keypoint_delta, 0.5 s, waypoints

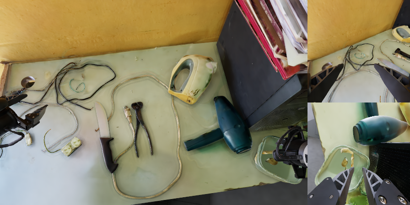R 416 690 140, 3 95 30, -7 -29 95, 24. L -405 649 285, 36 55 75, 89 3 -46, 82. Camera 799, 0 91 40, 100 0 0

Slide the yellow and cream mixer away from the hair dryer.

R420501498384472524368446519
